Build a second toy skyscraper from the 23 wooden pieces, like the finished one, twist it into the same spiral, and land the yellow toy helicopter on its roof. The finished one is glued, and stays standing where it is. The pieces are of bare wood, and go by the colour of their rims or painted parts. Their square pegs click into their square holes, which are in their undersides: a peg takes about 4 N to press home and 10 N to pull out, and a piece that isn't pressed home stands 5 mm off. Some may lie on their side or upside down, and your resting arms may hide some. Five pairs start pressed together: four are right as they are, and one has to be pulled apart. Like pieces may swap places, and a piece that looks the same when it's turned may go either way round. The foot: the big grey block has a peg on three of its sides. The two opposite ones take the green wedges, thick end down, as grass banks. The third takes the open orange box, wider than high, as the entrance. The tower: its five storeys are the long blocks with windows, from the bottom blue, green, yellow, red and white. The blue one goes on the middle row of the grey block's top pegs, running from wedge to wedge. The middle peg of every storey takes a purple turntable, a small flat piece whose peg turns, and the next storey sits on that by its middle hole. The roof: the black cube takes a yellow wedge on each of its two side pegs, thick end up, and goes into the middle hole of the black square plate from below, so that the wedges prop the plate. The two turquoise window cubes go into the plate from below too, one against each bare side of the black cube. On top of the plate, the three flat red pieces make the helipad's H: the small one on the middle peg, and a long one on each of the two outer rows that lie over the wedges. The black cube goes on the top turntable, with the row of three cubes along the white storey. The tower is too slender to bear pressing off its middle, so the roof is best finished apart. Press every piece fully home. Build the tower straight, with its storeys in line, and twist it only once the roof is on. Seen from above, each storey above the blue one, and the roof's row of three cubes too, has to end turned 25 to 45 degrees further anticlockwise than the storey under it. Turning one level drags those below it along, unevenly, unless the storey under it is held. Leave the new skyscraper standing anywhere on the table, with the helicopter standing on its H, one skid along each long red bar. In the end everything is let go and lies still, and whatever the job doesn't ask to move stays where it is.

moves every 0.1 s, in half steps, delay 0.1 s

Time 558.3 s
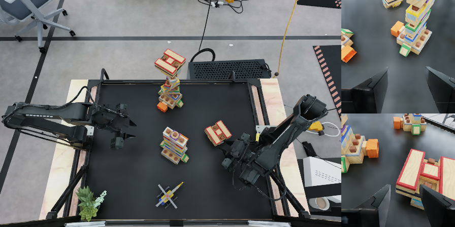C566 R560735314438550561568497573036 L461707322570572499499499400046

R525534500500528504500
R522528501499522502500
R513516500500512500500
R509514500499510502500
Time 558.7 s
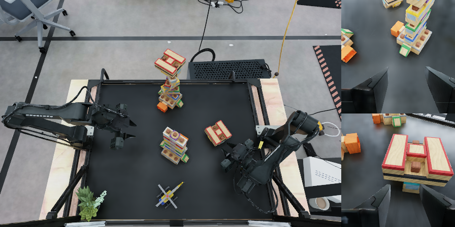C566 R565741314447549570579500561036 L461707322570572499499499400046

R509514500500512500500
R512514500499512502500
R510512499500508500500
R507510499499508502500
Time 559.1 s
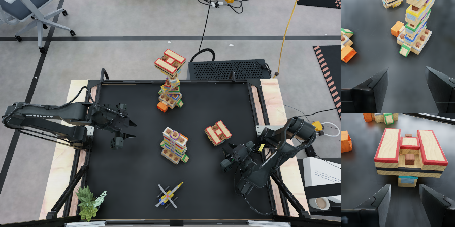C566 R566743314452548573583500555036 L461707322570572499499499400046

R504508500500508500500
R504508500499506502500
R506508501502506501500
R506508501
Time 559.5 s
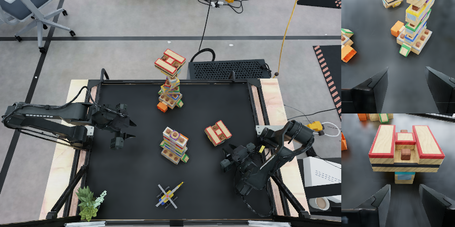C566 R568745314455548575586500551036 L461707322570572499500499400046

R503504499
hold
hold
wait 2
R488512518500500500510
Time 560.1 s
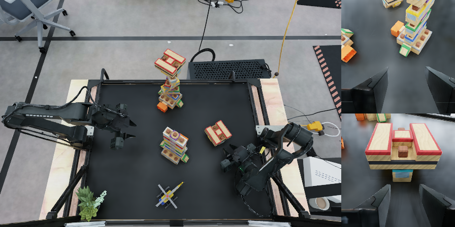C566 R568746314455547576586501550036 L461707322570572499500499400046

R476520535500500500510
R474524543500500500506
R477522538
R485516528
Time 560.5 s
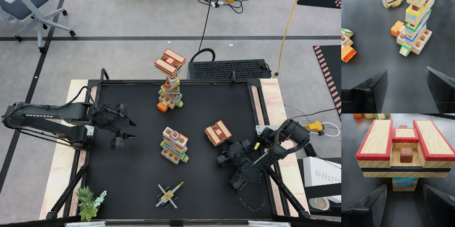C566 R563750321456548576587501550045 L461707322570572499500499400046

R490510518
R496506511
R496502507
R499500502502500501460
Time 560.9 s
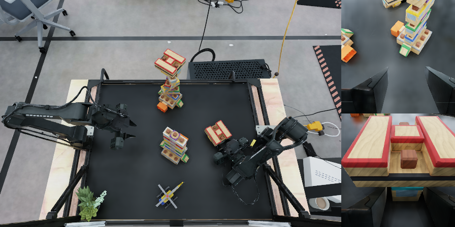C566 R562752324456548576586501550045 L461707322570572499500499400046

R499500502502500501460
R500500500500500500468
R500500500500500500470
R500500500500500500470
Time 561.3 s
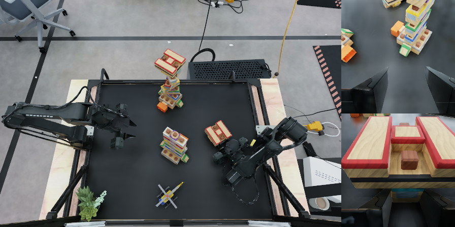C566 R562752324456548576586500550031 L461707322570572499499499400046

R500500500500500500470
R500486500
R500474500
R501450503
R499434502
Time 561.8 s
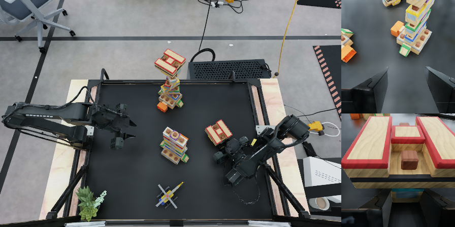C566 R562747324456548576587501550031 L461707322570572499499499400046

R500456500
R500486500
R499500502
hold
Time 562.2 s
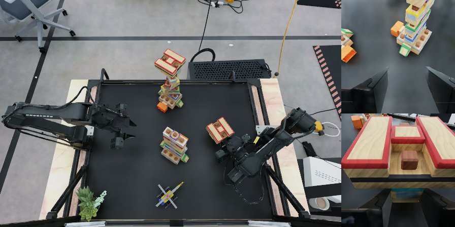C566 R562741324456548576586501550031 L461707322570572499499499400046

hold
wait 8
R496496495
R480488487498500499490
R460476481496500498490
